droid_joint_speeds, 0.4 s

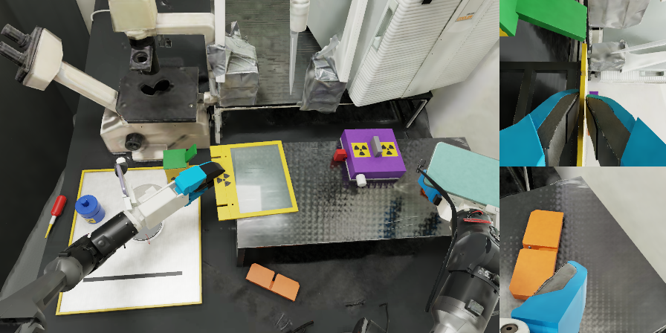R joints -45 50 -48 19 37 114, 278 -488 222, 65 -48 -59, -58 -82 2, 74. L joints -3 94 -36 55 -59 18, 400 -13 165, 57 -82 -9, 4 -8 100, 5. Camera -3 10 856, 50 -12 -86, -14 -99 6

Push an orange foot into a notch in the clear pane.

[-0.01, -0.01, 0.03, 0.03, -0.03, -0.03, 0.49, 0.00, -0.04, -0.03, 0.03, 0.04, -0.06, 1.00]
